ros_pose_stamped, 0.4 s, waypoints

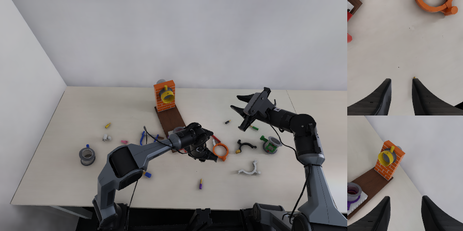R 322 -174 380, 69 60 -41, 72 -55 42, 35. L 217 -60 124, 2 -15 -99, -44 -89 12, 22. Camera -117 41 929, 57 2 -82, 3 -100 0
right_pose: {position: {x: 0.3224, y: -0.1743, z: 0.3797}, orientation: {x: -0.694, y: -0.471, z: -0.541, w: 0.065}}
right_gripper: {position: 0.0347}
left_pose: {position: {x: 0.2172, y: -0.0598, z: 0.1238}, orientation: {x: 0.972, y: -0.224, z: 0.026, w: 0.070}}
left_gripper: {position: 0.0221}

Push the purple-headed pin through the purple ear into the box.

right_pose: {position: {x: 0.3099, y: -0.1842, z: 0.4044}, orientation: {x: -0.691, y: -0.441, z: -0.572, w: 0.045}}
right_gripper: {position: 0.0340}
left_pose: {position: {x: 0.1790, y: -0.0774, z: 0.0949}, orientation: {x: 0.992, y: -0.125, z: 0.017, w: 0.032}}
left_gripper: {position: 0.0260}
